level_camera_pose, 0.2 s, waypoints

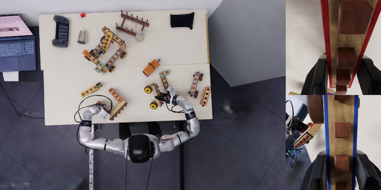R 96 1368 59, -91 35 24, 42 68 60, 31. L -277 1448 -22, 11 99 4, -69 11 -72, 31. Camera 1505, 0 100 5, 100 0 0
R524842265409535524542568560031 L431862244511599504431511428031

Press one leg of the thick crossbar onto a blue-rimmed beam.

R524842265409535524542568560000 L441859241541591499451521416000
